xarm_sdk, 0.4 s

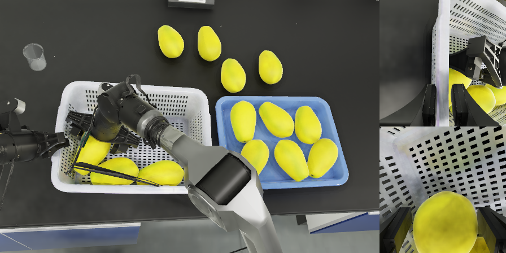R 331 70 49, 2 24 -97, -30 -92 -23, 65. L 302 150 105, 39 -54 -75, -3 -82 57, 15. Camera -3 -1 859, 42 -17 -89, -6 -99 16
right.set_servo_cartesian([330.6, 69.8, 48.6, -166.6, 2.9, -17.5])
right.set_gripper_position(568)
left.set_servo_cartesian([302.3, 150.0, 104.9, 142.7, -19.5, 12.3])
left.set_gripper_position(130)

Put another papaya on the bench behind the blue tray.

right.set_servo_cartesian([334.4, 45.6, 130.3, -163.5, -2.1, -12.3])
right.set_gripper_position(424)
left.set_servo_cartesian([300.1, 150.9, 101.1, 143.4, -19.0, 11.7])
left.set_gripper_position(0)
